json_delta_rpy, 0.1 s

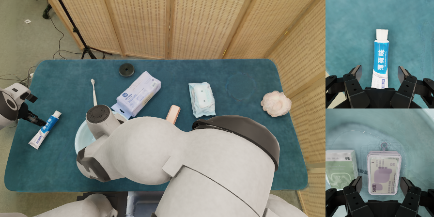R 269 207 40, -14 11 -98, -62 -78 0, 69. L 369 544 101, -1 0 -100, -47 -88 1, 66. Camera 140 -24 854, 37 1 -93, 3 -100 0

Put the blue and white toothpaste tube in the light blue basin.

{}
